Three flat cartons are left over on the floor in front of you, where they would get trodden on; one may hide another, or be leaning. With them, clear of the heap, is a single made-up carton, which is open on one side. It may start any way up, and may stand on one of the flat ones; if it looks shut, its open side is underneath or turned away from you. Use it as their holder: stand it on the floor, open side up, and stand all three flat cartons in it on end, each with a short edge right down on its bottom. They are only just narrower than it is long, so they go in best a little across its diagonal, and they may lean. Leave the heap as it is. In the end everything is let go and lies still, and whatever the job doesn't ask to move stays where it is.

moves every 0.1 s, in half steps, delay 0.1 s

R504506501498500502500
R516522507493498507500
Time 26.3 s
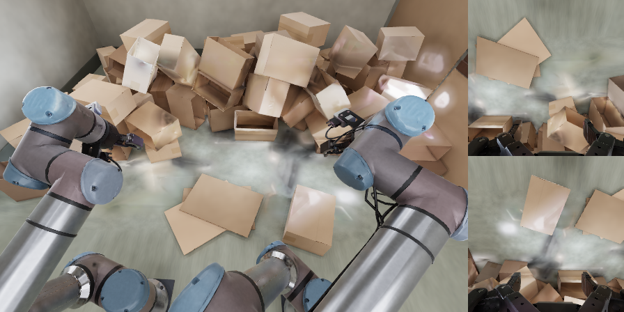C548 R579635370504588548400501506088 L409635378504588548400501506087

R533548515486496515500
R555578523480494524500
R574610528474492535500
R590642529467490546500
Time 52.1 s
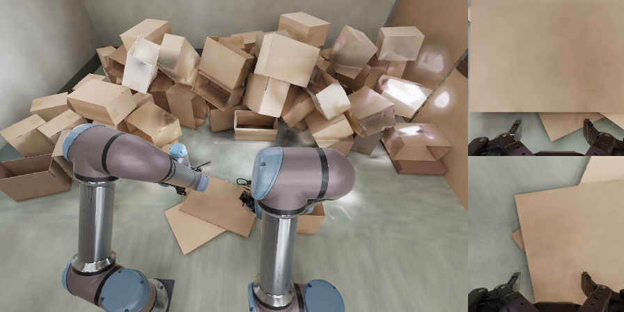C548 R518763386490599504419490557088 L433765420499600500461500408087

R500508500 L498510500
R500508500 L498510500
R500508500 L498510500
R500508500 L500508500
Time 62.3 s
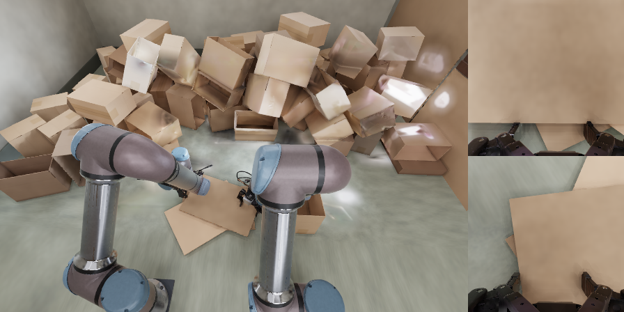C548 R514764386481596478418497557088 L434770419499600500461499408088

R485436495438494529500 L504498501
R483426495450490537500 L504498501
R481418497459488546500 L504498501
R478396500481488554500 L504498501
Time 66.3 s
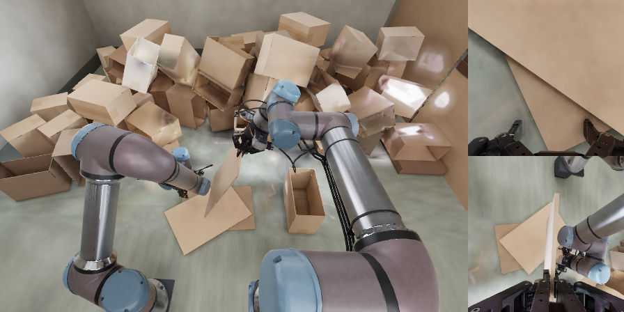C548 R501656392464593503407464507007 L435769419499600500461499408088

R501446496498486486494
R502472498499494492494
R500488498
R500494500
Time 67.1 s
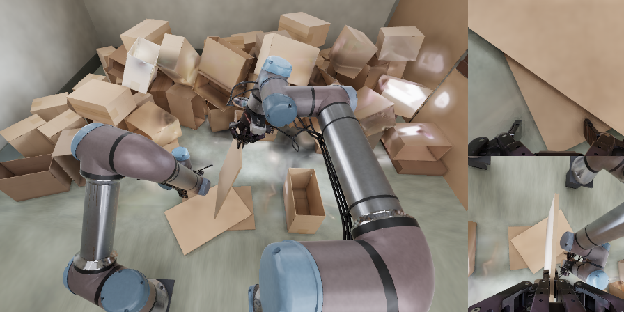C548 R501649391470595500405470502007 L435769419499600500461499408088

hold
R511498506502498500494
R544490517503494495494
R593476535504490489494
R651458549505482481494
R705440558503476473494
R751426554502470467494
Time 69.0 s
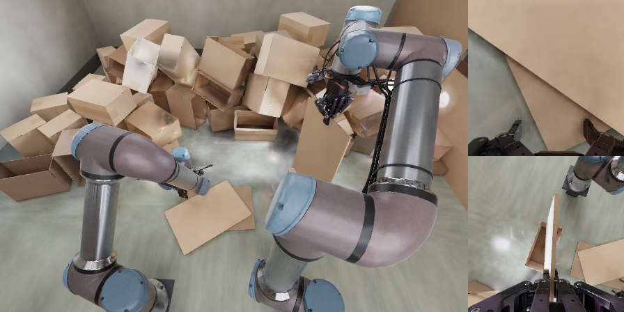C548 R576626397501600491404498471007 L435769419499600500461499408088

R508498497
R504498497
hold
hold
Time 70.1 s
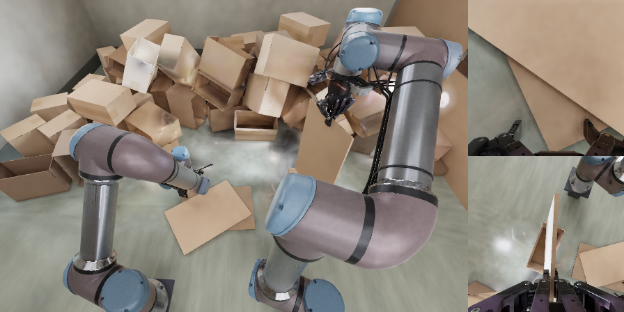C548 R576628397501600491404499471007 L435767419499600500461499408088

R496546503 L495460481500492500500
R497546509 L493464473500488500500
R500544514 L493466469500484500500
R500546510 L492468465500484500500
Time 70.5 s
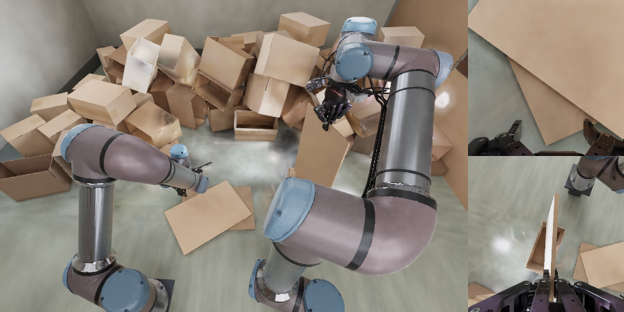C548 R576633397502600491404499471007 L434763417499600500464499407088

R501546504 L492470463500482500500
R501546496504500501494 L491472461500482500500
R502544487 L491474459500482500500
R503542481506500501494 L491482457500480500500
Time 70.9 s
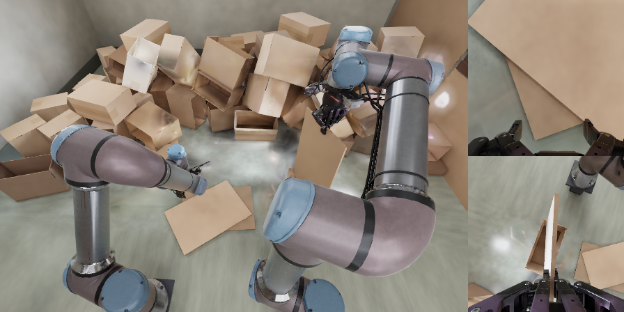C548 R576639398502600492404499471007 L433759412499600500471499404088

R502542477509500503494 L491492457502480498500
R504542475509500503494 L490500455502480498500
R504542475509500503494 L492504457502480500500
R504542475509500503494 L492508455500480500500
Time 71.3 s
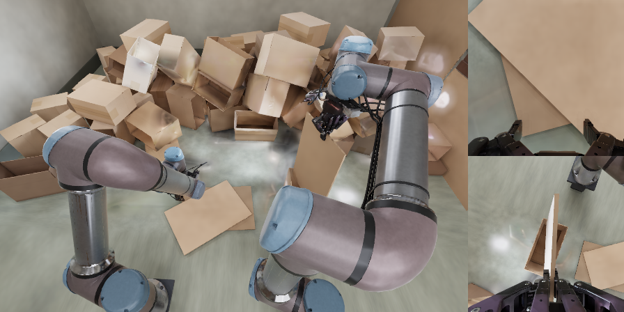C548 R577644395501600495404499471007 L432758407500600500479500402088

R504542475509500503494 L492510455500480500500
R504542475509500503494 L492510455500480500500
R504542475509500503494 L492510455500480500500
R504542475509500503494 L492510455500478500500
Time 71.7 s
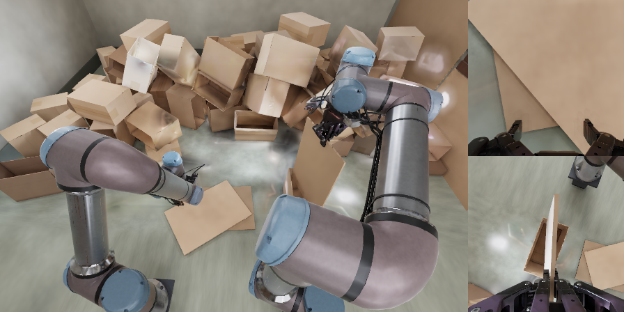C548 R577649392500600498404500471007 L431760402500600499488499401088

R504542475509500503494 L492512455500478500500
R507544481507500503494 L492510455502478500500
R508544486 L492510455502480500500
R509546492 L490508455502480500500
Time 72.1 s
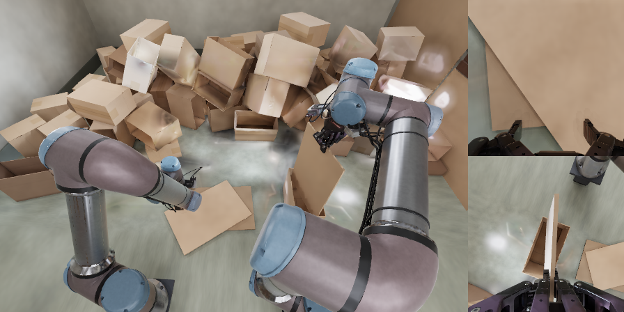C548 R578653389499600501404500471007 L430761397500600499496499400088

R510546496500500502494 L490508455500480500500
R510548498 L490506455500480500500
R510548500499500504494 L490506455500480500500
R510550500 L490506453500480500500
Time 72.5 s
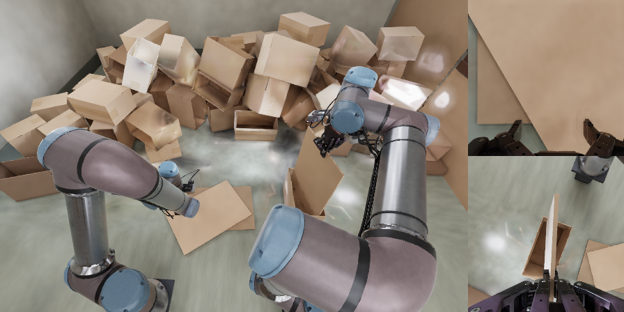C548 R579658389499600502404499471007 L428762391500600500504500400088

R513550502 L490506455500480500500
R513550502 L488506455500480500500
R513550502499500504494 L488506455500480500500
R513550502 L488506453502478500500
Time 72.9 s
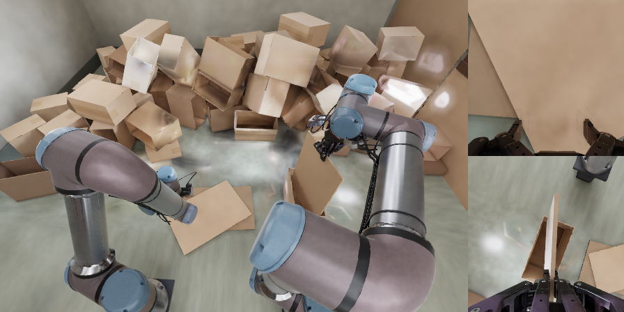C548 R581664389497600501404498471007 L427763386500600499512499401088

R510550500 L488504455502480500500
R510550500499500504494 L488504453502480500500
R510552500 L488504455500480500500
R510552500 L488504453500480500500
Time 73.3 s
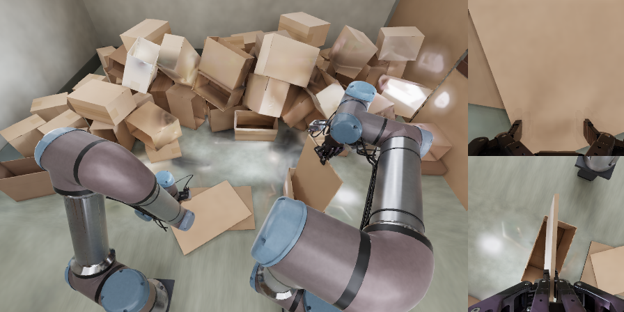C548 R583670389496600501404496471007 L425764379500600500522500402088

R510550500499500504494 L488504455500480500500
R508542501 L488502455500480500500
R506534501 L486502454500480500500
R506526501 L486500454500480500500
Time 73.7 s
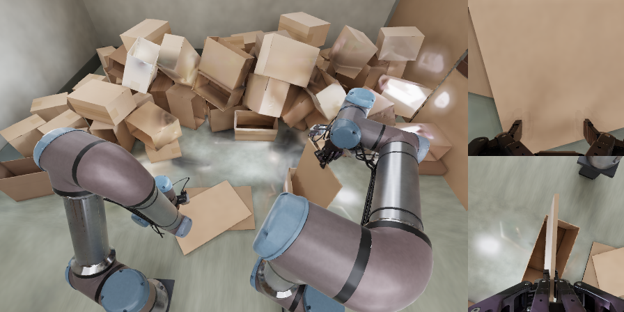C548 R584675389495600500405495471007 L424764374500600500529500404088

R504520501 L486500456500480500500
R502514500 L490500467502484500500
R502512500 L491500469502486500500
R500512500 L491500471502486500500
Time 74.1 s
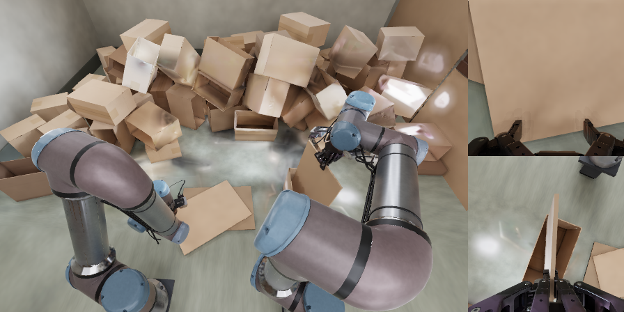C548 R585678389494600500405495471007 L422765369500600500537500407088

R500512500 L491498471500486500500
R500512500 L491498471500486500500
R500512500 L491498473500488500500
R500510500 L492498475500488500500
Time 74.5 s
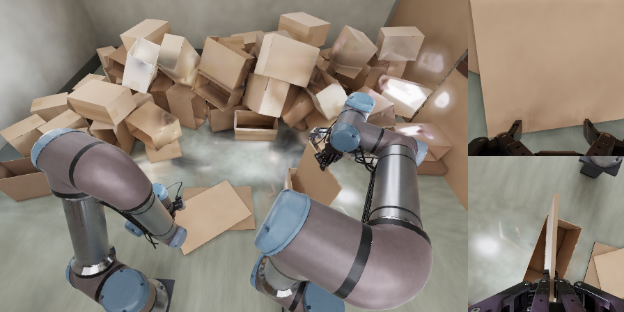C548 R585679389494600500405495471007 L421765365500600500542500409088

R500510500 L494500479500490500500
R500508500 L495500481500492500500
R500506500 L495500483500492500500
R500504500 L495498485500492500500
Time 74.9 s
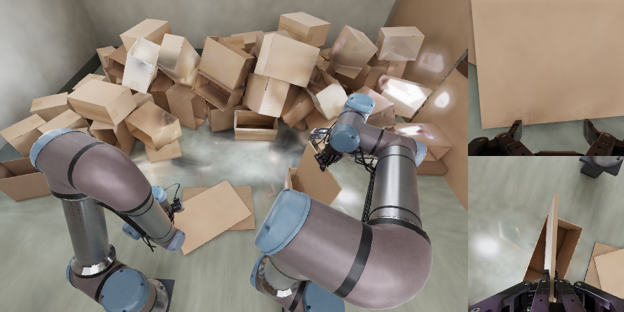C548 R585679389494600500405495471007 L420765363500600499546500411088

L495498485502494500500
L496498487502494500500
L496498489
L496498490500496500500
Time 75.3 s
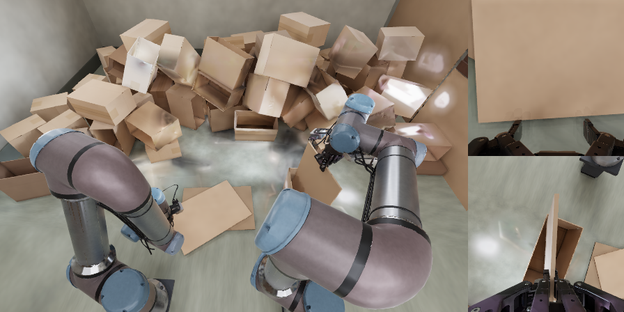C548 R585680389494600500405494471007 L419765361500600500548500412088

L498500490
L499500492500496500500
L499500492
L499500492500496500500
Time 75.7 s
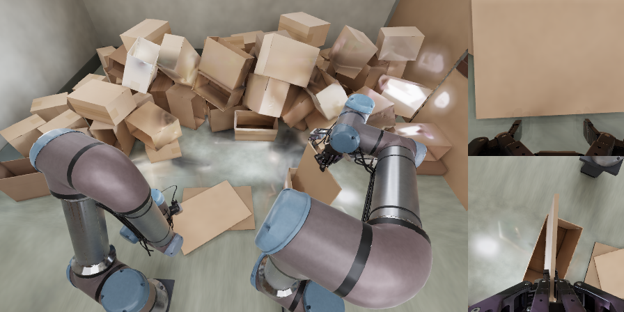C548 R585680389494600500405494471007 L419765360500600500549500413088

L499500492
L499500492500496500500
L499498492
L499498492500496500500
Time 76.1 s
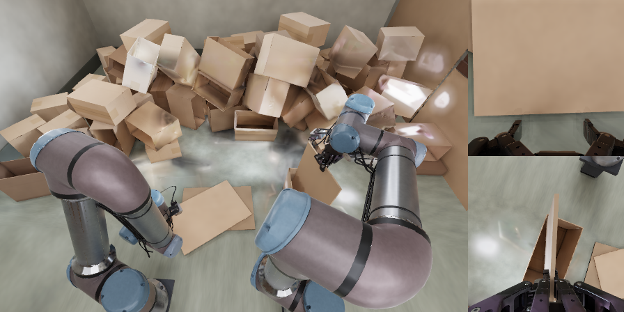C548 R585680389494600500405494471007 L419765359500600500551500414088

L497498492
L497498492502496500500
L497500492
L499500494502496500500
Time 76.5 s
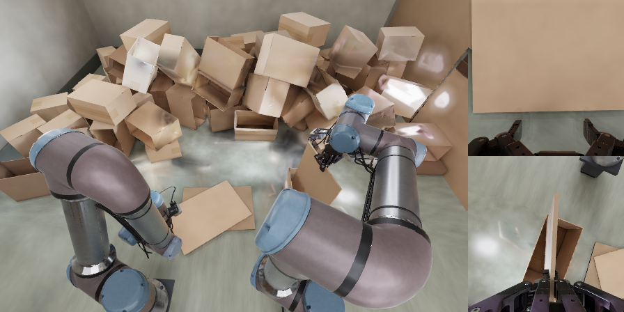C548 R585680389494600500405494471007 L418764358500600500552500415088

L499500496
hold
hold
hold
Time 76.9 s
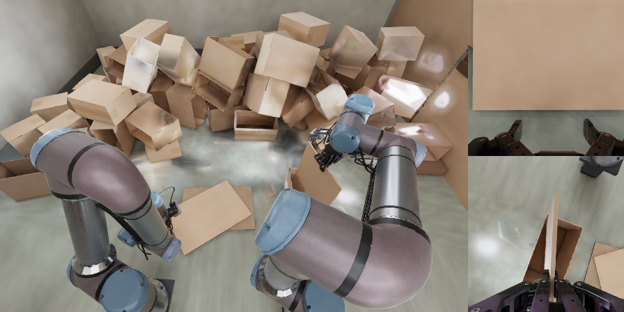C548 R585680389494600500405494471007 L418764357500600500553500415088

hold
R502498502500500502514
R504496501500500502511
R506474501500500502512
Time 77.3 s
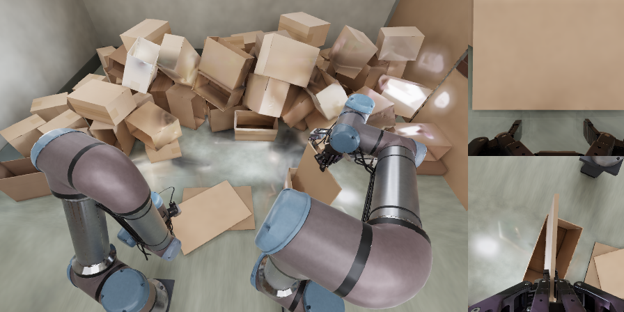C548 R585680389494600500405494471007 L418764357500600500553500415088

R507454503500500502512
R509412503500500500516
R510378500500500500505
R473368507496498501540
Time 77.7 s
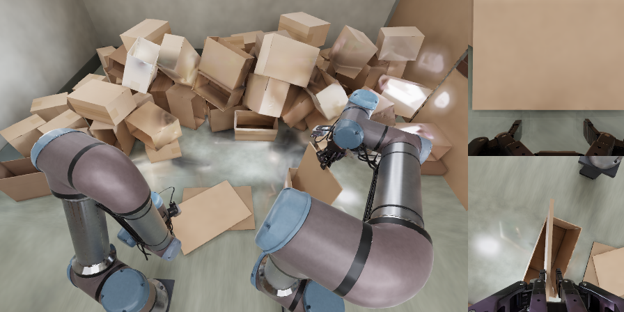C548 R586675389493600500405493471018 L418764357500600500553500415088

R435370513494494503540
R398380518490490504540
R372388524489488504540
R396418518490490504540
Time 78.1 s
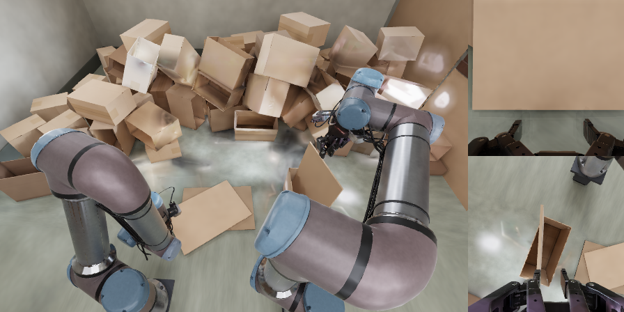C548 R580659391492600498405492469039 L418764357500600500553500415088

R425446513494494503540
R456470506496496503529
R478486504498498500525
R488494502500500500520
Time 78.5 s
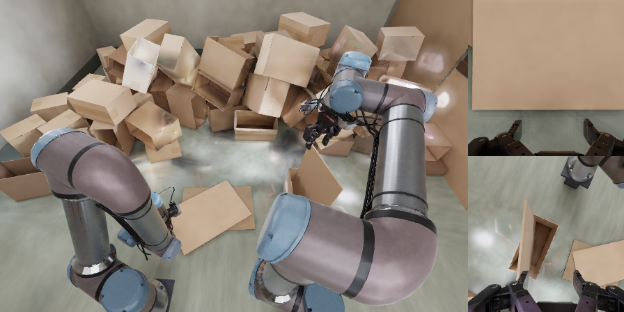C548 R570651393491599495406490466073 L418764357500600500553500415088

R494498501500500500510
hold
hold
hold
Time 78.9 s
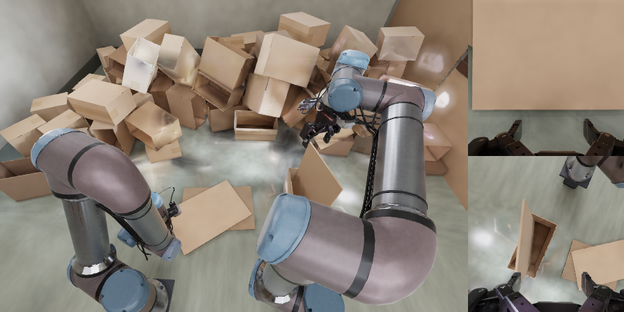C548 R569650393491599495407490466088 L418764357500600500553500415088

hold
R499508506
R490530524
R476564551
R457606579
R433650605
R405692622
